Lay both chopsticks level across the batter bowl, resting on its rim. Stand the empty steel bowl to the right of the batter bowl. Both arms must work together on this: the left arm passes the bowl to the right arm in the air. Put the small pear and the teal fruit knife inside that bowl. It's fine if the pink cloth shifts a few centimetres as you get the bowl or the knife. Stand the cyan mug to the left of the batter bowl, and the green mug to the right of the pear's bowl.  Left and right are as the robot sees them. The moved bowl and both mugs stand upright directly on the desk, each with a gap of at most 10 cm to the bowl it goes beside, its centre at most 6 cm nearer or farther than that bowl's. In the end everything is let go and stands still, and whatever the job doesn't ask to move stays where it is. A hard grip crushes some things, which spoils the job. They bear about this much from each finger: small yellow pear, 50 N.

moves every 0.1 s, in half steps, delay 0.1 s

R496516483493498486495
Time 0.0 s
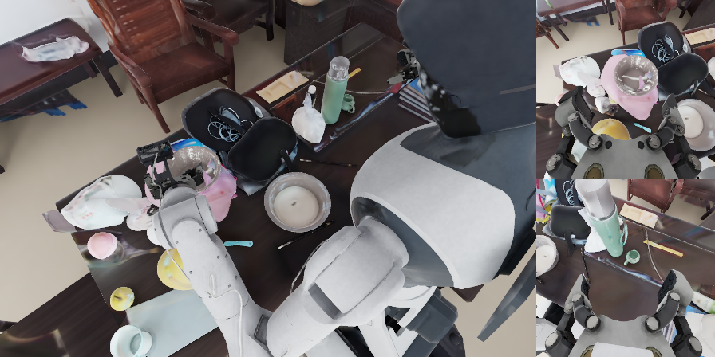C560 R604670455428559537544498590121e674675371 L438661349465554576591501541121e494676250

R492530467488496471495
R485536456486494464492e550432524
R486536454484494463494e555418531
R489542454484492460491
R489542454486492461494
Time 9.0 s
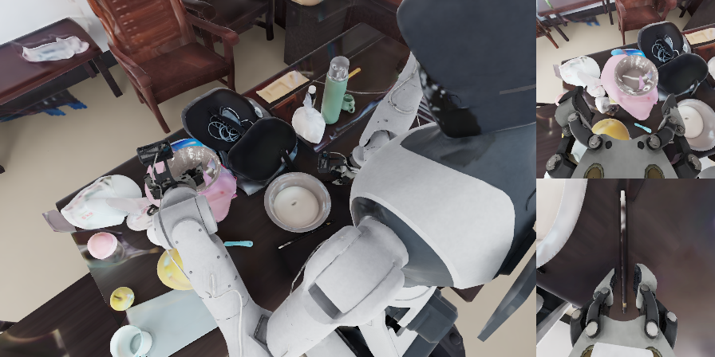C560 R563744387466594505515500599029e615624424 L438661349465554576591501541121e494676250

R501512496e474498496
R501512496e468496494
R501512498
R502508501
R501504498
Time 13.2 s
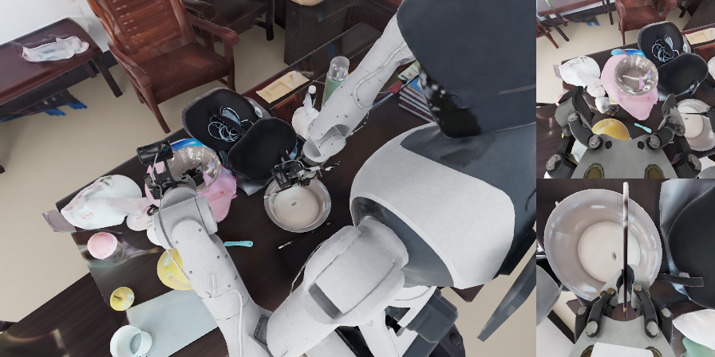C560 R520725370469594486458499591006e583606409 L438661349465554576591501541121e494676250

R498520499
R496514499
R496512499
R497512497
R497512500
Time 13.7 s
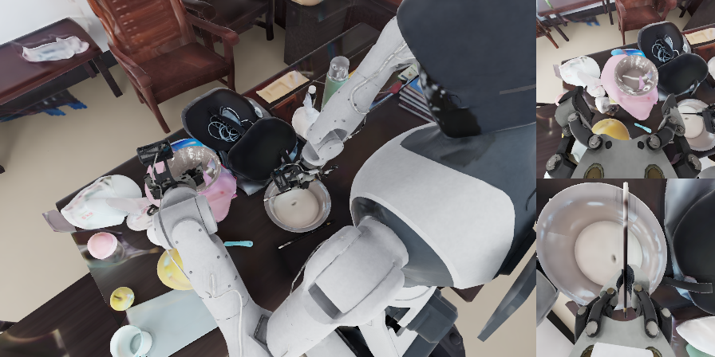C560 R520728370469594486458500591006e582609409 L438661349465554576591501541121e494676250

R497512500
R498510499
R498506499e491496492
Re492494494
hold
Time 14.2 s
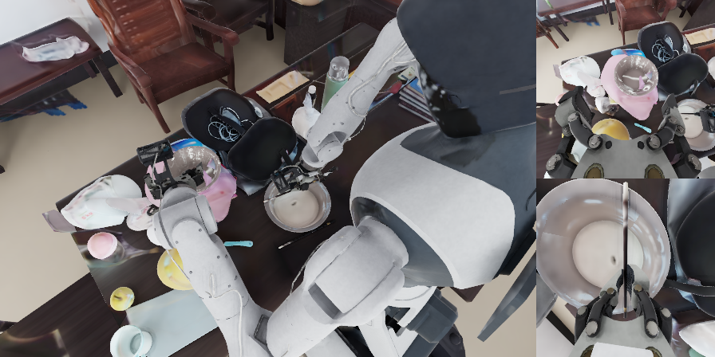C560 R520730369469594486458500591006e581611408 L438661349465554576591501541121e495676249

hold
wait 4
R500500500500498500520 L522518490494512500493
R500500500500498500520 L544536480487524502493
R500470500500500500515 L552546473485526503489e511470435
R500442500 L553546475486526501492e506460429
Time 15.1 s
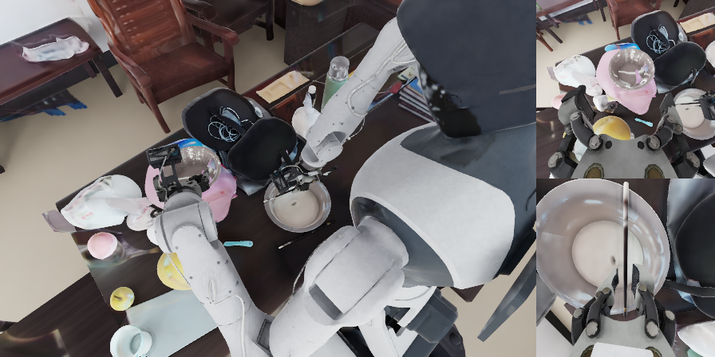C560 R520729370469594486457500590024e583608408 L445666347474558577596504529112e497675245

R502428507496508502500 L553550472483528501489
R508430518493516499500 L552550473483528501492
R518436528488524498500 L552546473485528503489
R520438533486530498500 L553546475487528502492e509464452
R523444538484534497500 L555544476490528502489e509462452
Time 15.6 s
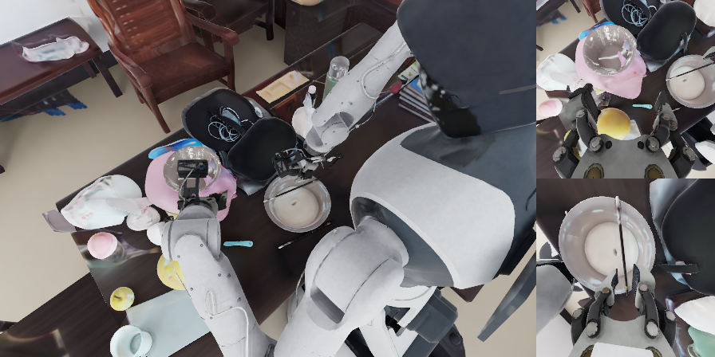C560 R523713374469593483472508596024e593599412 L459678341492567574600508503095e500669233

R522444539486536498500 L556548474487528502493
R523446541486536498500 L556546477490528502490
R524446539484534497500 L557544480493528502493
R524446539484536497505 L558546481496526502491
R523444541486536498505e579498515 L561546481496526502494e521486476
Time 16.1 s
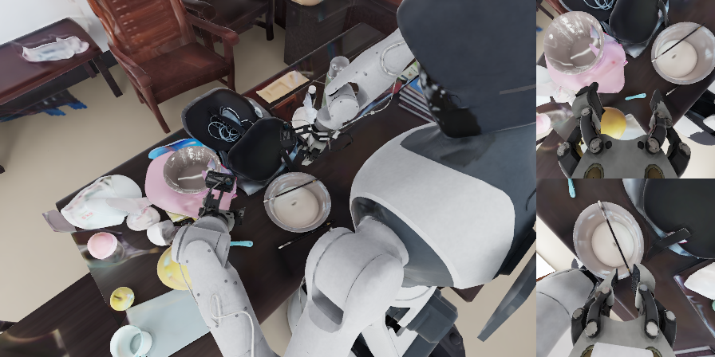C560 R529701383467592481501520598025e609595416 L471688336507572569597511479082e503665226

R523444538486536498507e579500512 L562544482497528500491e518482476
R523444538483536499505 L561546481496530502494
R523444538483534499508 L560544483499528502492
R523442541484536497506 L561542484502526501494
R524442539486536498510 L563542485503526500492e499460470
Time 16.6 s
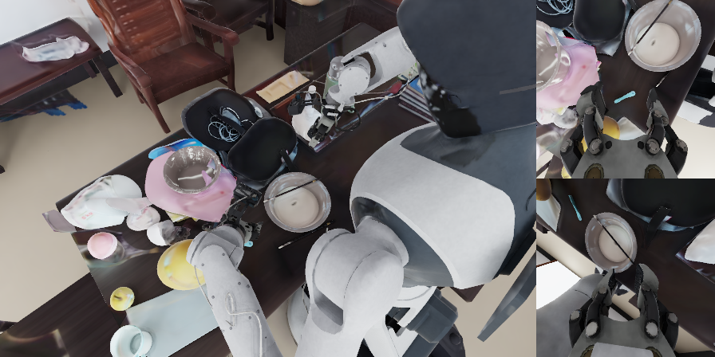C560 R536687393464591480535534587037e628594418 L487699331523573564587513453069e508662222

R523442538486536498507 L564542484503528500494e472430463
R523444538484534497511 L564548478500530500492
R523444541486534498507 L564548478500528500495
R512464529492522501500 L564546481503528500493e479468490
R504486511497508503500 L564546481503528500495e477472496
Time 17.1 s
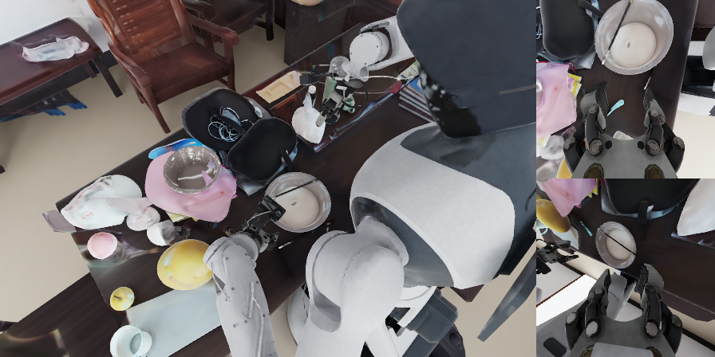C560 R541675401461590480557541571050e640594416 L501708328536571560574517435059e505654217

L537530487500516500500
L533524489500514500495
L535526490502516501495e464470506
L538526490503518500500e450458510
L523518488499512502500
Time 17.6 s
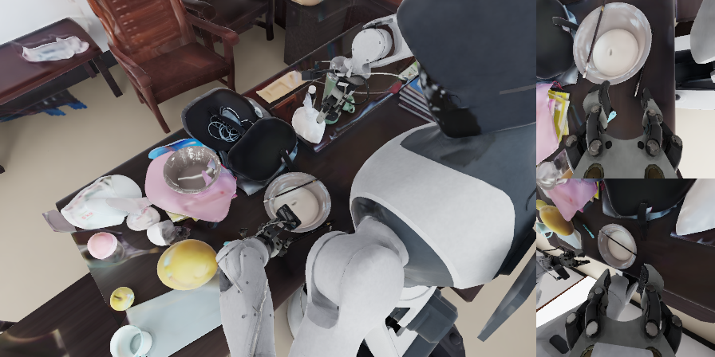C560 R541674402460589480558542570050e641594416 L512715326545570556563520425051e500648217

L518516492499508502495
L520512496500508500495e461470514
L520512496501508498500e450462518
L515514492500510500500
L511512493500508500500
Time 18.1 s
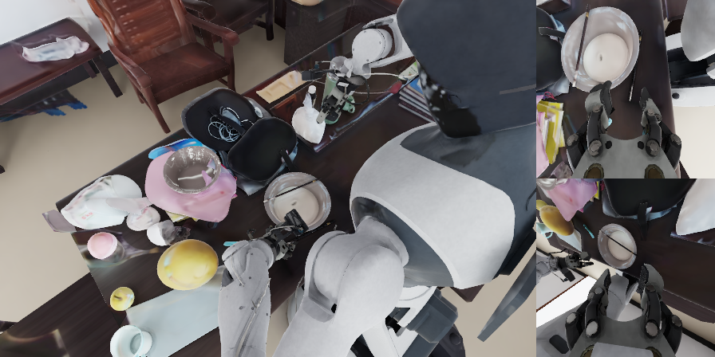C560 R541674402459589480558542570050e642595416 L517719324550569552556520419046e491641220

L508508497e476480513
L507508498502504501500e471476515
L510508495
L508506497499504502500
L507504498
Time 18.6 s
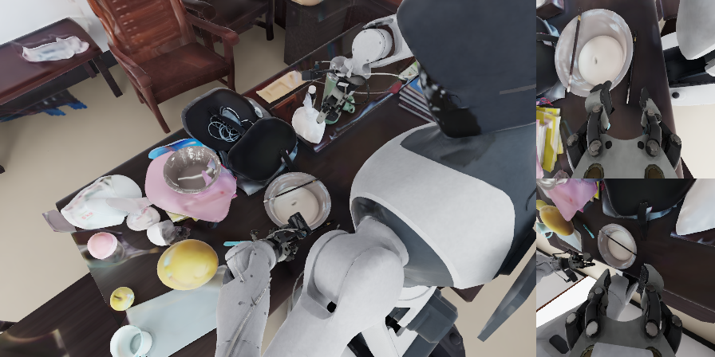C560 R541674402459589480558542570050e642595416 L519721324551569551553521418046e487639222

L504502501e489494507
Le489492507
hold
hold
hold
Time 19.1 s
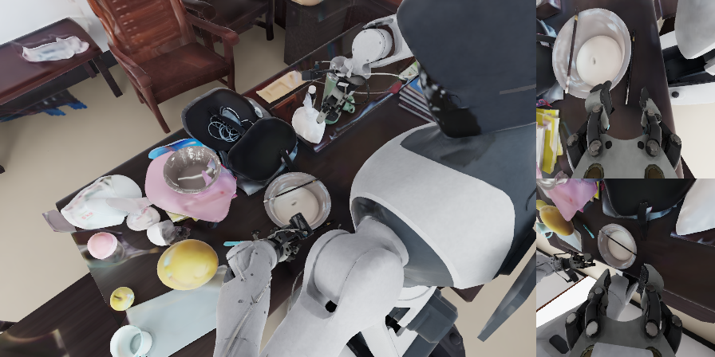C560 R541674402459589480558542570050e642595416 L520721323552570550552521417046e486640224

L488526498491504508491
L474552496481506516491
L469560502479506519486
L472558505479504519491e491550535
L484534507489502509494e478516529
L491530508495502506494
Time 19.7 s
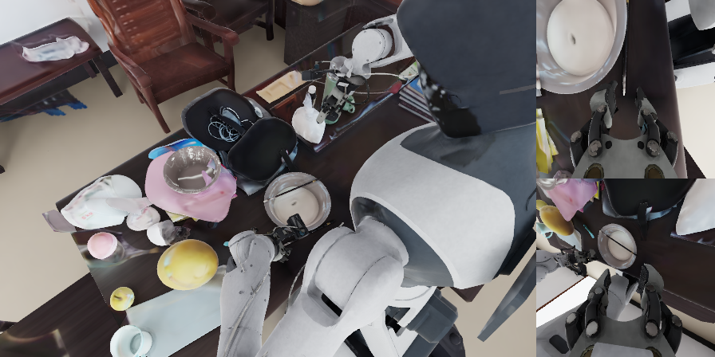C560 R541674402459589480558542570050e642595416 L514734323543583535546513412030e487650228

L492538506492502506495
L498538506493502505500
L496524507496502505500e482504521
L499520504e475492520
L499520504
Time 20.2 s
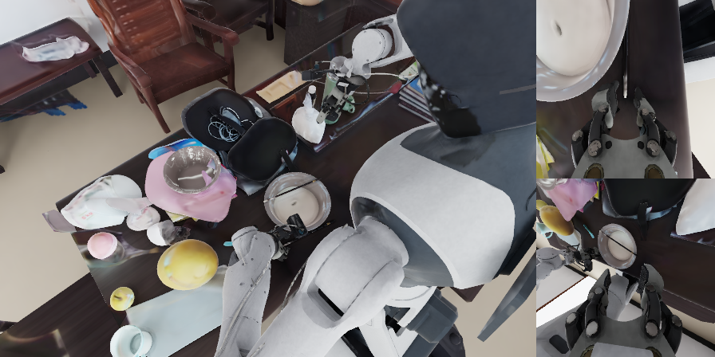C560 R541674402459589480558542570050e642595416 L513741324541586531545511411025e485654232

L502518504
L502514504
L500512503e484492513
L500512503e480490514
L500512500
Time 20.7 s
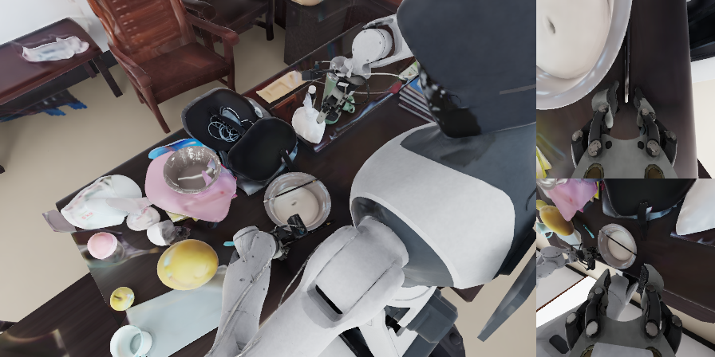C560 R541674402459589480558542570050e642595416 L514744325540586531545511411025e483655235

L500512503
L500508503
L499504502
L500502500500500500476
L500502500500500500476e492494503
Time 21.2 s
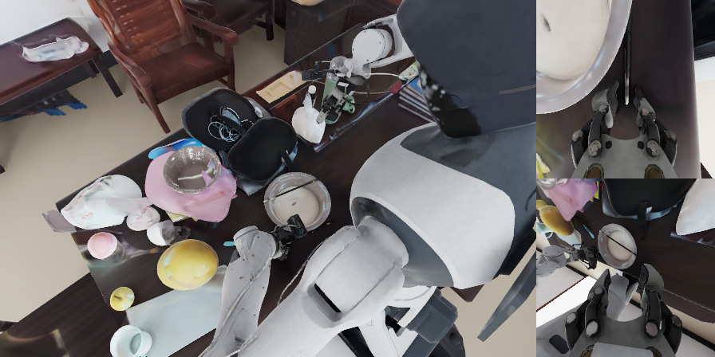C560 R541674402459589480558542570050e642595416 L514746326540586530544511411014e482655237

L498502499500500500487e492494503
hold
hold
hold
hold
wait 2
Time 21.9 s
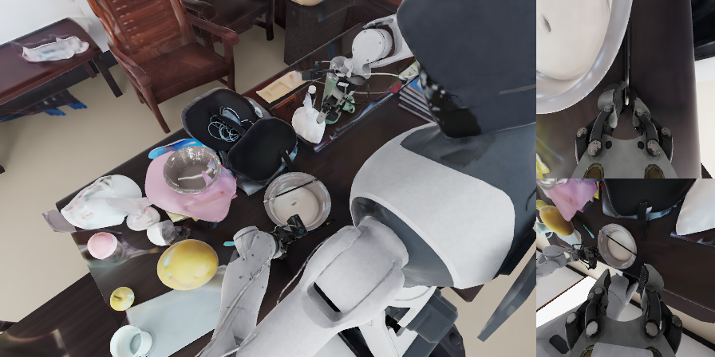C560 R541674402459589480558542570050e642595416 L514746326540586531544511411005e481654237

hold
L506494484
L510488469
L516472463
L516460469
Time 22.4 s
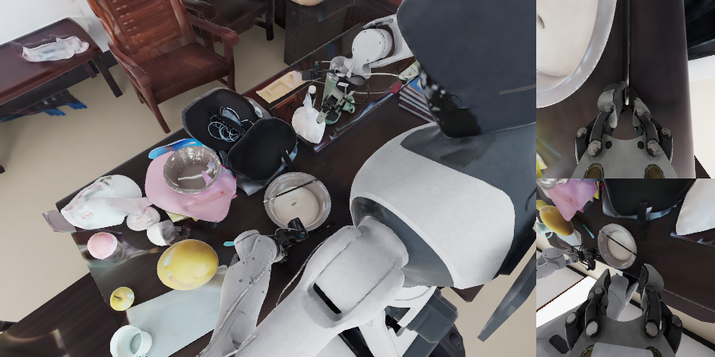C560 R541674402459589480558542570050e642595416 L514745322540587530545510411005e481650235

L510442485
L505432497
L503426505
L502426504
L502424507
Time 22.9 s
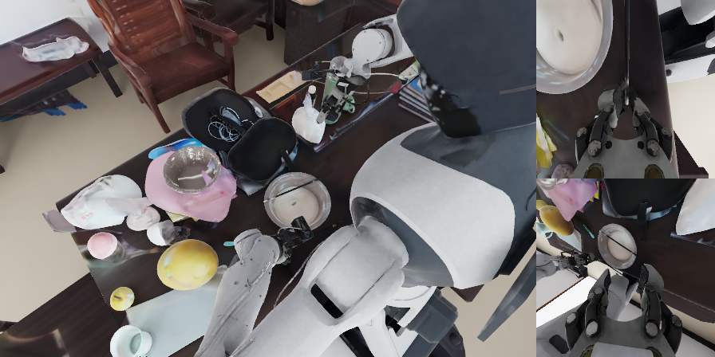C560 R541674402459589480558542570050e642595416 L516729318541586530545509411005e477636232

L500424506
L500454506
L500484506
L502496504
L505494504
